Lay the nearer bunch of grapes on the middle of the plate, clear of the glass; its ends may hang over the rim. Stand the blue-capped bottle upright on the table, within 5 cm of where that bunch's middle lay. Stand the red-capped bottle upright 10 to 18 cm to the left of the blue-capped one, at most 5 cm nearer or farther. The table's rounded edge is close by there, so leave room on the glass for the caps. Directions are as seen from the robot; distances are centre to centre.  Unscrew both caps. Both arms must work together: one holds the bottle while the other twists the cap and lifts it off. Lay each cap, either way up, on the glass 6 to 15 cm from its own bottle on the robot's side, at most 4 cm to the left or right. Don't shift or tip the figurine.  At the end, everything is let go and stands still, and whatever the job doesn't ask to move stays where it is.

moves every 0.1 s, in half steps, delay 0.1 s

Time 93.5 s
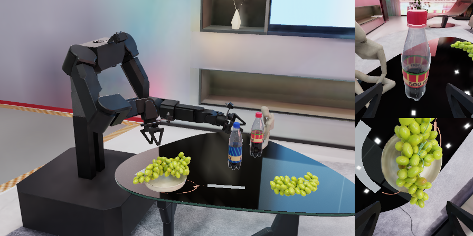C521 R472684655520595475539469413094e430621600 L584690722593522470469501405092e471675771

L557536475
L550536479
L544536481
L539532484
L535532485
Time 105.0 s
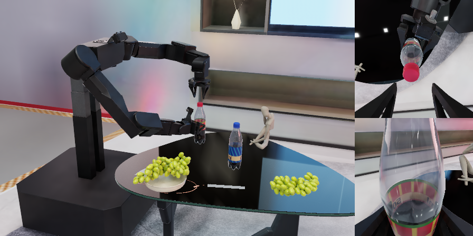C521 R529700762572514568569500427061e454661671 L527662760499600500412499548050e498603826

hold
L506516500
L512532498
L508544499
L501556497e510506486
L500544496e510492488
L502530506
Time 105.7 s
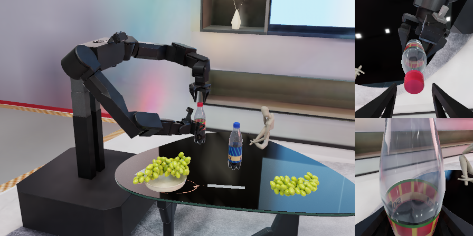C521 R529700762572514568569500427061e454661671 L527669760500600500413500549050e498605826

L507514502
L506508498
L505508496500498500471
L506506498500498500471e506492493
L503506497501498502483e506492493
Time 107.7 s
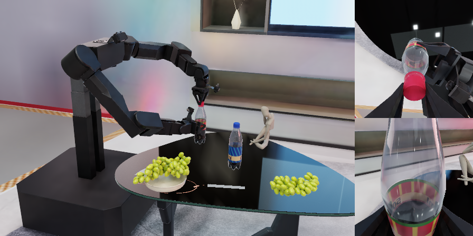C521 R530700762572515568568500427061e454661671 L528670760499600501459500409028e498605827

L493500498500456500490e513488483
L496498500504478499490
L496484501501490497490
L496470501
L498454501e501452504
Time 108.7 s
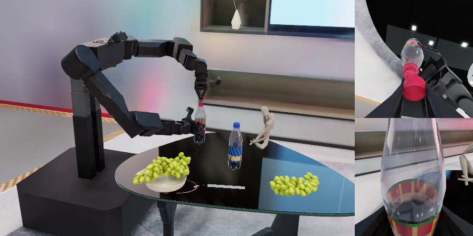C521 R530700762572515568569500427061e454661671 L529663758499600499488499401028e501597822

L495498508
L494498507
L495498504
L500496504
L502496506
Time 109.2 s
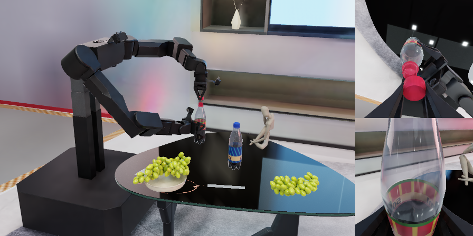C521 R530700762572515568569500427061e454661671 L528663758499600500487500401028e501597822

L502498506
L500500504
hold
hold
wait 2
R500498500499500498530 L494500500500508500490
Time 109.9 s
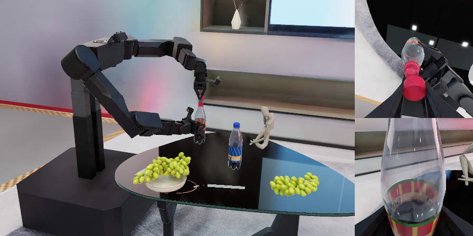C521 R529700762572515568569500427061e454661671 L528662759499600500488500401028e500597823

R500496500500500500530 L488498502500514500490
R500496500500500500522 L478496504500524500490
R501500497 L472494504499532498490
R492500484 L460494506499544498490e482466521
R481500473 L450494508501552497490e481462524
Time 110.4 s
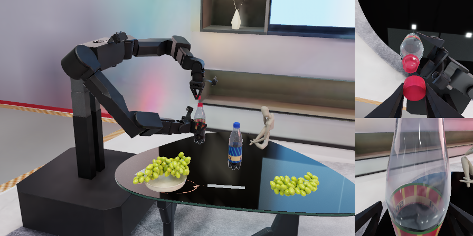C521 R529699763571514569569500428089e454661670 L523662759498600499468499405028e498595826

R459498453 L447492511501558497490
R444498440 L441500507500562500490
R431486423502504499500 L444512510502560499490
R426480416502506499500 L452518507502560499490
R436472407502514499500 L457534505503560501490
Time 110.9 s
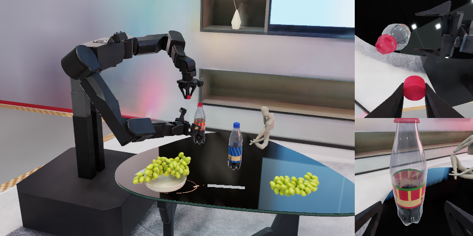C521 R519697749574515566567500425089e445665655 L510663761499600500424499436028e493590832

R452466398502522499500 L466548506500560500490
R465464404504524500500e421518435 L477580506501560502490
R473466410504524499500e425516447 L485610512506556504490
R480476429504520500500 L499630513508548504490
R484484446500514500500 L505634507505546502490
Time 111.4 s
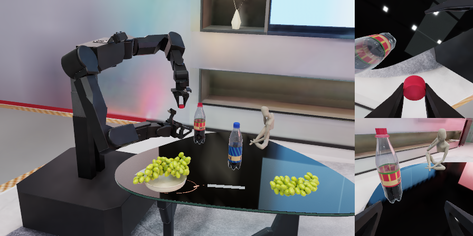C521 R509691726585515551552500414089e429668638 L503678762501600498401501486028e494594831

R495488470500508500500 L504640500505534502490
R498496488 L506646504508520504490
R500502494 L504644505507508502490e522590451
R502506493 L504638505505502502490e512594457
R502506493 L503610503
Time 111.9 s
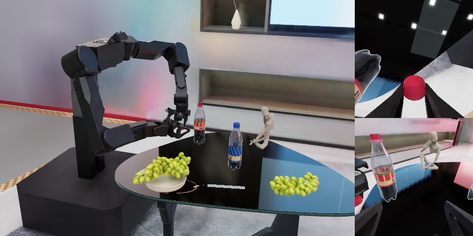C521 R507689721587514548548500412089e425668635 L502710763499600500400499510028e501608821

R502506493 L515580499
R502506493 L514554493
R500504496 L503546497
R501504497 L500530496
R502504499 L502518495
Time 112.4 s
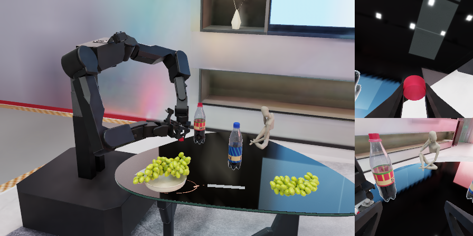C521 R507689721587514547548500412089e425668635 L503724764498600500400498509028e502618816

L502510493
L502510493
L502510493
L502510493
L498508494
L499504496
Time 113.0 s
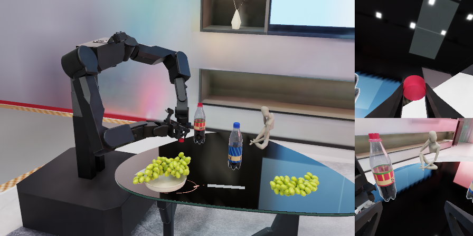C521 R507689721587514547548500412089e425668635 L503726763499600501400499509028e502620815

hold
hold
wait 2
R512502487500504500500 L500502500500500500518
R523500476500508500500 L500502500500500500518
R545498454500516500500 L500500500500500500514
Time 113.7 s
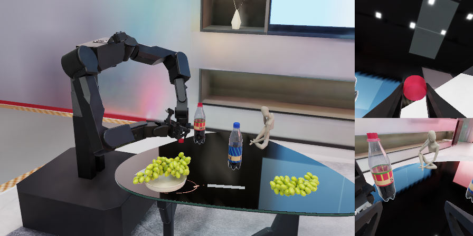C521 R508689719588515546547500412089e425668634 L503726763499600501400498509037e502620814

R561496439498522501500
R579494420498528501500 L500482500
R592488415497530499500 L498464501
R597484411497532499500 L497424499
R595488412498532501500e528496517 L502390493
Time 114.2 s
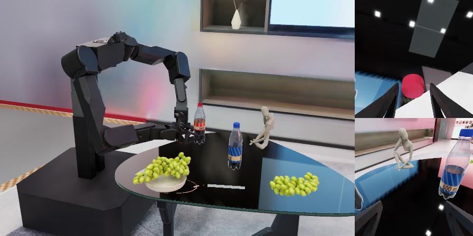C521 R523690702595517526527501404089e427667634 L502724763498600503401498510044e502619816

R589490418498530501500e527498522 L510364498494498496500e472432570
R582492423497528499500 L503356497e466434570
R564492442497520499500 L495352491493500498500
R551490453497516499500 L499350492494502496500
R528492479500508500500 L500358494494502496500
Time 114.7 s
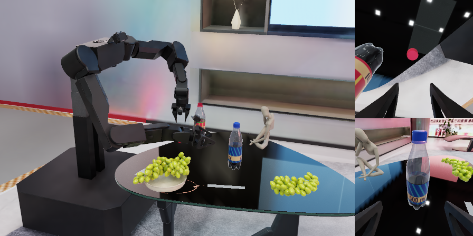C521 R541690684598518505505500400089e433666638 L502695763498600504400497509044e497605827

R514492497 L499368498494502496500
R508488504 L499396498494500496500
R508488504 L500420500494500496500
R506488504 L496456501
R508488504 L499476503
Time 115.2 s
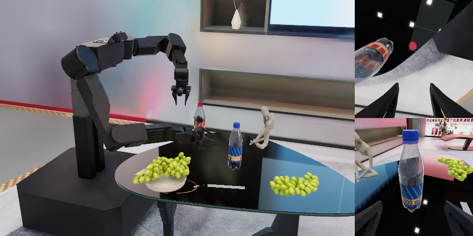C521 R543690682598519502502500400089e435665639 L502672762498600502400498509044e493594833

R506490504 L497488503
R503494501 L497488503
L497488503
L497488503
L499490503
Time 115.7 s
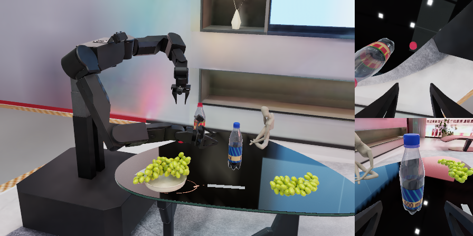C521 R544688682598518502502500400089e435665639 L502670762499600501400498510044e492594834

L501494502
hold
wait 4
R516508503
R529516504
R554532501
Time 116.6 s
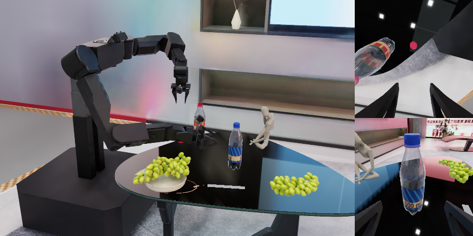C521 R545689683598517503503500400089e437665640 L502669762499600501400499509044e491593834

R567540503
R571546497
R567544490497504503500
R561538486497504503500
R555534486496506506500
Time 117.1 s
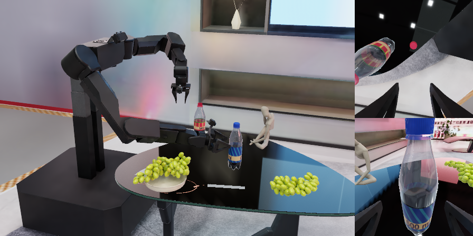C521 R560695685599515505504501400089e449660650 L502669762499600501400499509044e491593834

R549528488496506506500
R546524492
R526518490497502503463
R507516485498504505463
R497514491499502503476
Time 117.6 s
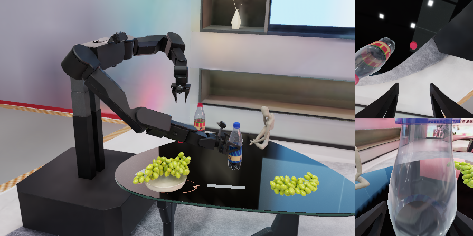C521 R571698686599516503503500400069e459653660 L502669762499600501400499509044e491593834

R495512493499502503492
R495514491499502503492
R495514493499502503492
R497494492
R498478494
R496458495
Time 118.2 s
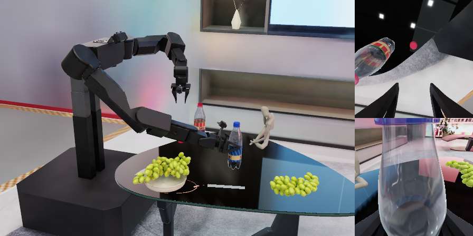C521 R571698685598519501501500400061e459653660 L502669762499600501400499509044e491593834

R498442501500496496490
R504444522501492491490
R507452531502492489490
R507464531501494491490
R507466530502494493490
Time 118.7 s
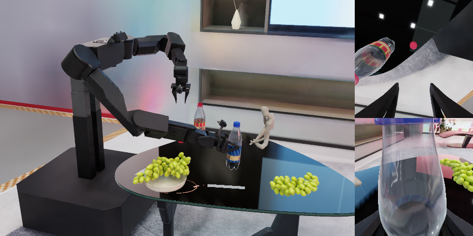C521 R569695680598522499499500400061e456654654 L502669762499600501400499509044e491593834

R507468530502494493490
R507468530501494491490
R506476521500496494490
R505486513
R503490508
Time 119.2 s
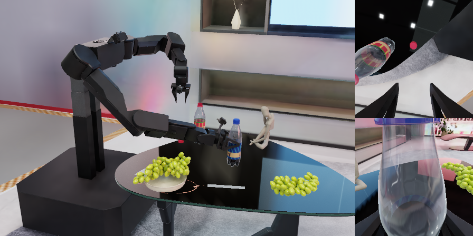C521 R570692683598519501501500400061e457654654 L502669762499600501400499509044e491593834

R503492503
R503492501
R502496499
R502496499
hold
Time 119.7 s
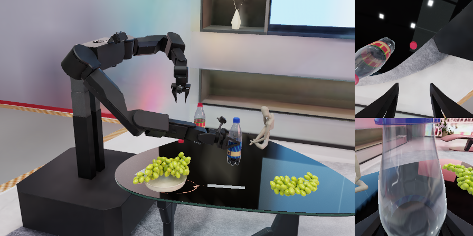C521 R570691683598518501501500400061e457654654 L502669762499600501400499509044e491593834

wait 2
R489500510500498500490
R477500519500496500490
R453504541502490499490
R433514550503488501490
R411524559501488504490
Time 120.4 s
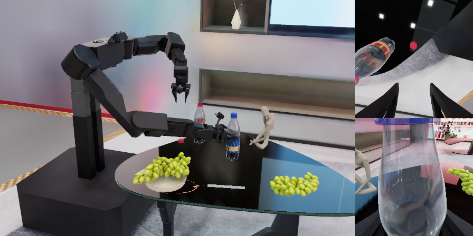C521 R566688690598516506506500400061e454656653 L502669762499600501400499509044e491593834

R402518570501486504490 Le504486494
R401506585504482500490 Le504482494
R402502587504482499490 L497502503
R403502583504482500490 L495500493501506502500
R400506582503482501490 L499492485501512502500
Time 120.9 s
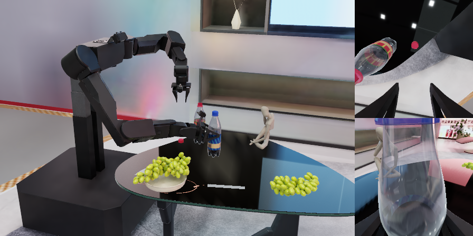C521 R545690707597518517517499402061e442666650 L503668762500600500400500510044e492591834

R399508578503484501490e441542509 L507480478500520500500
R400512575503484503490e441542513 L515470467499526498500
R402518570507488506490 L525460452499536496500
R410516567503488503490 L532456443499542496500e540458441
R430522552501490502490 L539460432499548496500e549454424
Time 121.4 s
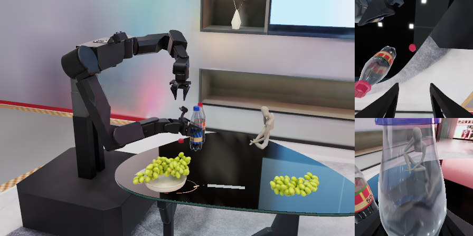C521 R524690726594517530530499405061e432673653 L502663757498600501406498534045e496589829

R444536538501492504490 L540468430500552496500
R468544516 L538490429501548497500
R482546502 L543500426500544496500
R491556493498502507490 L538510430501536497505
R491560493498502507490 L534514436501530497505
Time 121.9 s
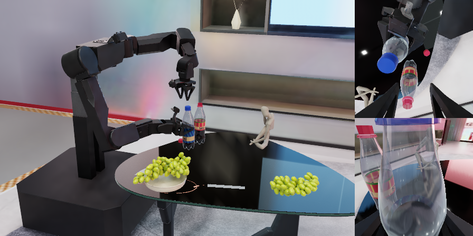C521 R516693733592515535536499407061e428676655 L507658741499600501431499572045e506584811

R491550493498502507490 L524520455502522499500
R492536496499502509490 L519518465500514500500
R493524498501502508490 L515510482
R493526498500502506490 L509506490
R491526499500502506490 L507504495
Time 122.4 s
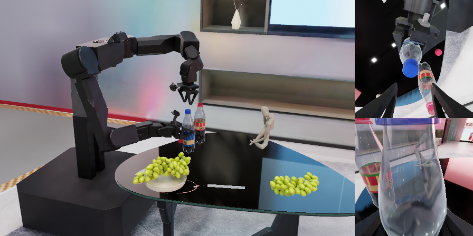C521 R516697732592515535536498407061e428676655 L511661733500600500444500583049e511586801

R492526496501502508490 L507504495
R493520498500502506490 L505504496
R493520498 L505504496
R493518498 L506504498
R495516498 L504500499
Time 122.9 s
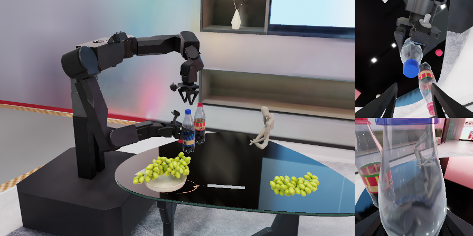C521 R516697733593515534535500406061e427676655 L511661732500600500443500582049e511586801

R494516496
R494516496
R494516496
R495516498
R495514498
R496516495
R496516495 L500516494
R495516498 L498532488
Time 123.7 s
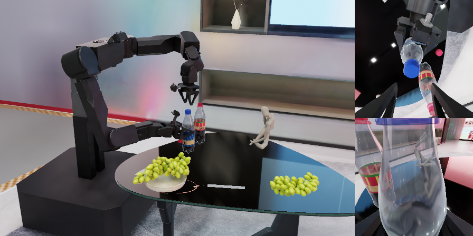C521 R516697733593516534535500406061e427677655 L512661732500600500443500583049e511587800

R495516498 L492548490
R494516496 L490558497
R494516496 L494544500
R495516498 L497526497
R495514498 L499514496
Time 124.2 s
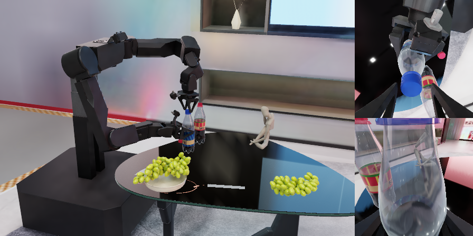C521 R516697733593516534535500406060e427677656 L511671732500600502444499583049e512593798

R494516496 L497510497
R494516496 L496508500501500502472
R495514498 L497504499501500502472
R495514498 L497504497499498503483
R497514497 L496504500499498503493
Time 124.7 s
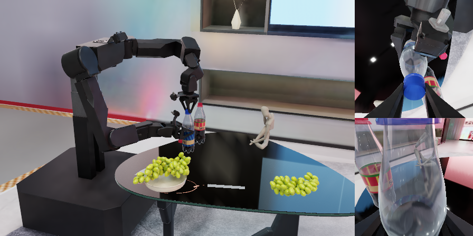C521 R515697733593515534535500406060e427677656 L511672731501600501444499583029e512594798

R497514497 L496506501501500502493
R497514497 L496504501501500502493
R497514497 L496504500499484503490
R497514497 L496504500499468503490
R496512500 L497504503500440500490
R494512502 L496502506500418500490
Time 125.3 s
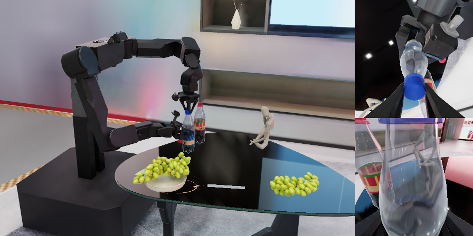C521 R516698732593516533534500406060e427677656 L512672730500600501429499571029e512594799

R493512505 L493502509500408500490
R491512505 L490502508500402500490
R491512505 L485502506499402503490
R492512507 L485500506499400503490
R492510507 L485498506498402501490
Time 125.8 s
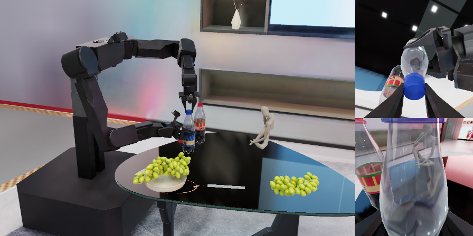C521 R516698732593516533533500406060e427677656 L512672730500600502401500487029e510598803

R492510507 L487494505498406501490
R492510507 L490494502498420501490e506506481
R492510503 L494498500500432500490e508502476
R494510502 L494496500504458499490
R494510500 L494494500500476500490
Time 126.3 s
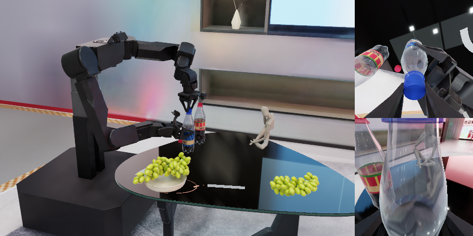C521 R516698733593516534534500406060e427677656 L511670731500600500438500421029e511602801

R494510500 L494482502498490501490
R494510500 L494470502e501464502
R494510500 L496454501e503446501
R495510498 L503440501500504496490
R495510498 L497464503
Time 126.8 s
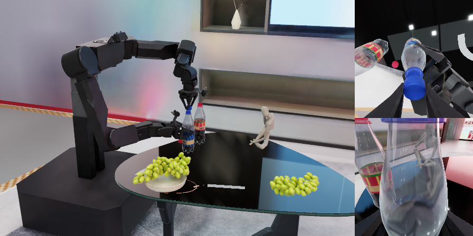C521 R516698733593515534534500406060e427677656 L511665730498600500446499416029e512598800

R495510498 L497484503
R495510498 L495494504
R497510497 L495494504
R495510498 L495494504
R497510497 L499492503
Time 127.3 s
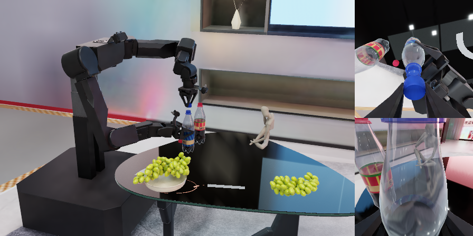C521 R516698733593516534534500406060e427677656 L511663730499600500445499416029e512595800

R497510497 L500494500
R497510497
R497510497
R497510497
R497510497
R497508497499500503531
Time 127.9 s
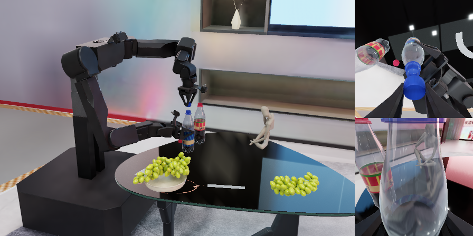C521 R516698733593516534535500406060e427677656 L511662730499600500445500417029e512595800

R497506497499500503531
R497500499500500500523 L483498506500508500490
R507486495 L466496512500514500490
R491480488 L434494522500524500490e495478515
R476478481 L415492536499532498490e491476522
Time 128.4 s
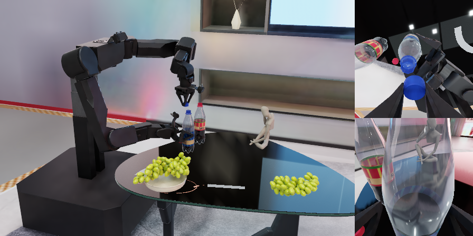C521 R514701733592519534535500406089e425677655 L506662731499600500439499420029e512594800

R438470470 L400516546500542500490
R416452469504498492500 L394544541498550501490
R405430456506496493500 L421590534503542503490
R410412441506498493500 L450624525505534507490
R436388419505502492500 L481642518507522506490
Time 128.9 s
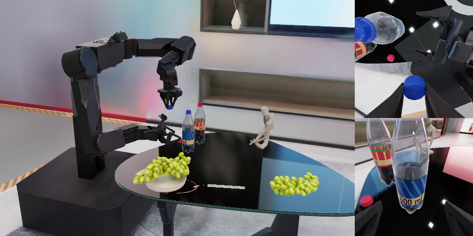C521 R496700723592523533534499406089e413678644 L486671737501600498414500448029e511596801

R454382410506506493500e438470418 L500646513508512504490
R475384396505516496500e444468429 L510646509507506502490e489606493
R484394382505524502500 L506646504504506500490e483614494
R492400386503524501500 L500644506503496503490
R497402388502524499500 L511632502
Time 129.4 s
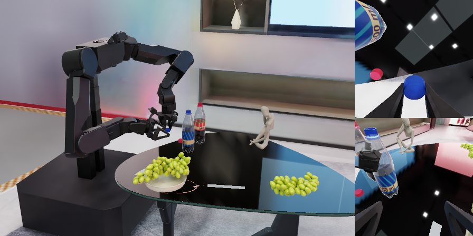C521 R485687701593530523525500403089e400672628 L484701740498600500409498459029e510615800

R499416417502520495500 L510604498
R502426437502514493500e482480475 L504584505e477566496
R506444470502506493500 L506560504e479552506
R505454485503502490500 L499548503
R504464499503500490500 L509526501
